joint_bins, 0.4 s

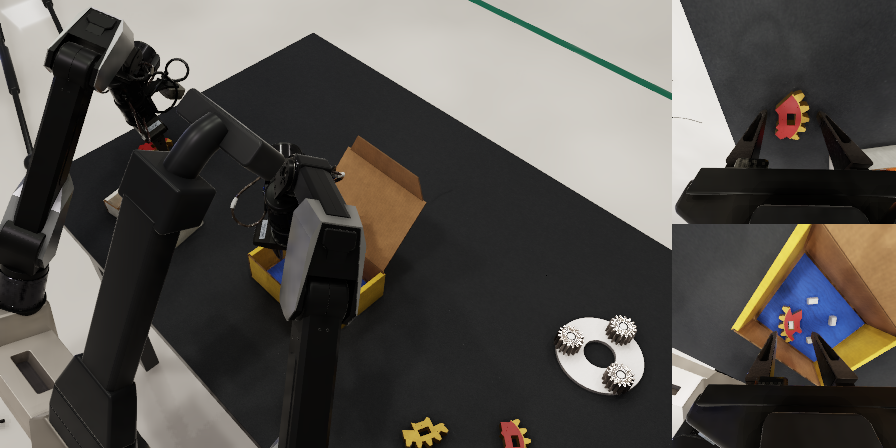R joints 55 126 -124 61 -25 10, 317 26 81, 16 14 -98, 63 -77 -1, 47. L joints 34 104 -68 21 -22 30, 337 496 18, 20 -2 -98, -4 -100 1, 65. Camera -106 -516 964, 45 47 -76, 72 -69 0

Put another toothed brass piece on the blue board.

130 131 106 147 127 129 120 128 127 129 127 128 129 169
